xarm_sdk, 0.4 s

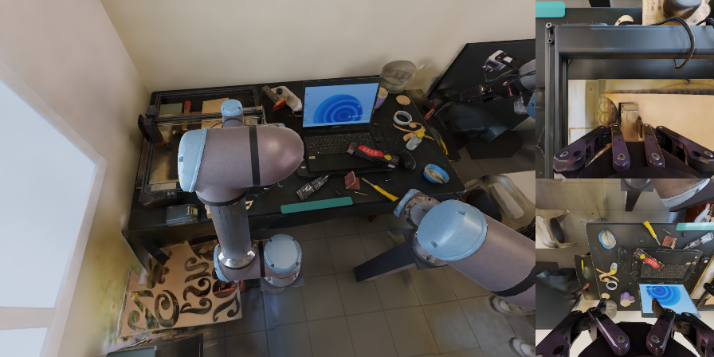R 370 -360 414, 48 1 -88, 1 100 2, 88. L 495 423 41, 0 0 -100, 0 100 0, 33. Camera -154 377 952, 50 -7 -87, -12 -99 1
right.set_servo_cartesian([369.8, -359.9, 414.1, 178.8, 28.4, 178.6])
right.set_gripper_position(850)
left.set_servo_cartesian([494.5, 422.9, 41.0, -179.8, 0.0, 179.7])
left.set_gripper_position(320)

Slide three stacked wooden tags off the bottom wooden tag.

left.set_servo_cartesian([494.9, 457.3, 42.8, -179.9, 0.1, 179.7])
left.set_gripper_position(2)
